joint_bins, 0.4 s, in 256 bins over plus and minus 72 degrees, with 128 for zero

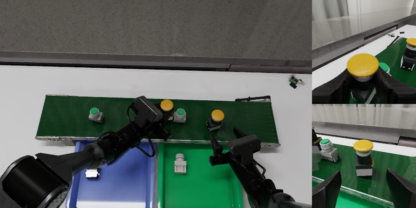R joints 2 92 -13 -20 -57 8, 332 -215 122, 91 30 -30, 31 -95 0, 66. L joints -35 115 -55 14 -42 -9, 403 -52 144, 69 -69 -24, -71 -70 -1, 28. Camera 17 -7 871, 48 -1 -88, 1 -100 2

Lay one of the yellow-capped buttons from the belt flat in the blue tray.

128 128 128 128 128 128 168 128 128 128 127 128 129 0
